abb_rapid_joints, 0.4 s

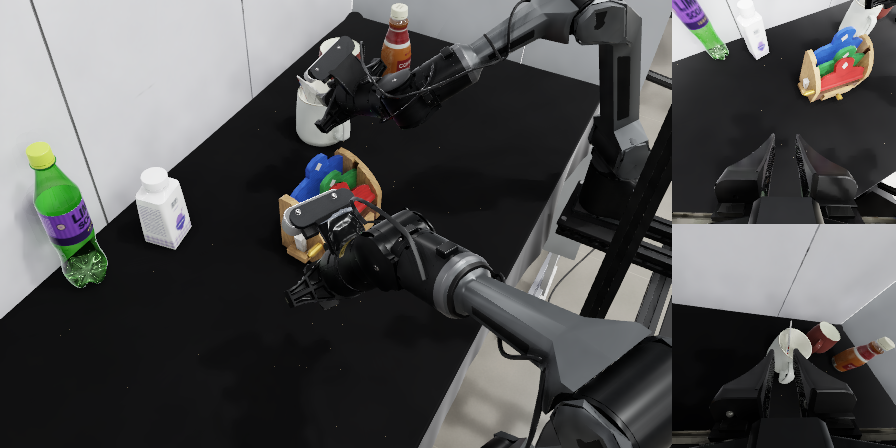R joints 40 110 -75 -74 60 85, 446 -160 150, 79 -41 -47, -24 -89 37, 21. L joints -27 64 -42 -1 35 3, 262 179 143, 51 -27 -81, -48 -88 -1, 24. Camera -2 635 787, 33 -61 -72, -88 -48 0
T_ROB_R: MoveAbsJ [39.8,109.9,-75.2,-74.3,60.5,85.1], vmax, fine, tool0;
T_ROB_R: g_MoveTo 21.2;
T_ROB_L: MoveAbsJ [-27.1,63.7,-41.6,-0.5,35.4,3.4], vmax, fine, tool0;
T_ROB_L: g_MoveTo 23.8;

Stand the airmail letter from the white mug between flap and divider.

T_ROB_R: MoveAbsJ [38.6,112.9,-75.8,-75.2,62.3,91.5], vmax, fine, tool0;
T_ROB_R: g_MoveTo 20.3;
T_ROB_L: g_MoveTo 24.4;
